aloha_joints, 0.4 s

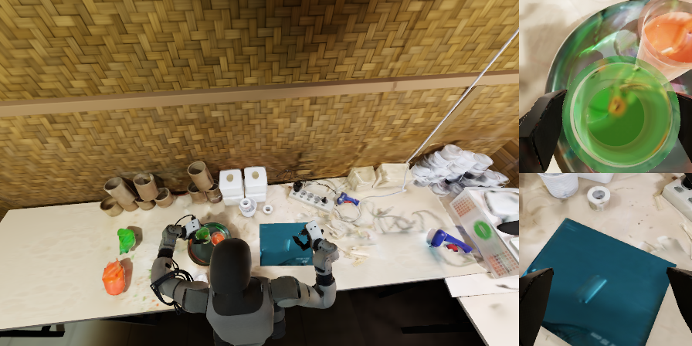R joints -8 -46 -47 -40 8 81 77, 236 -264 193, 70 37 -61, 42 -90 -7, 82. L joints -47 66 -31 28 -28 4 -73, 310 195 87, 20 -69 -69, -96 -27 0, 72. Camera -115 -58 1088, 61 -4 -79, -7 -100 -1
[-0.812, 1.149, -0.542, 0.482, -0.492, 0.077, -1.278, 0.88, -0.146, -0.797, -0.821, -0.699, 0.148, 1.406, 1.350, 1.00]

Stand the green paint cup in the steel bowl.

[-0.806, 1.129, -0.552, 0.508, -0.481, 0.050, -1.279, 1.00, -0.146, -0.797, -0.821, -0.699, 0.148, 1.406, 1.350, 1.00]
